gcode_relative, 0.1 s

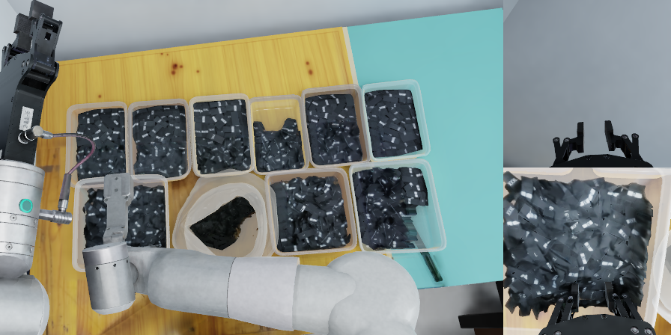R 407 138 43, 28 1 -96, 2 -100 0, 32. L 536 116 588, 98 -19 3, -15 -68 72, 27. Camera 241 -43 1020, 29 -4 -96, -15 -99 0

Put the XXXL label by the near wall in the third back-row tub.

T1 G91 G1 X5.5 Y-2.9 Z22.5 A3.2 B-0.8 C-0.1 S20.8
T2 G91 G1 X0.0 Y0.0 Z0.0 A0.0 B0.0 C0.0 S26.6
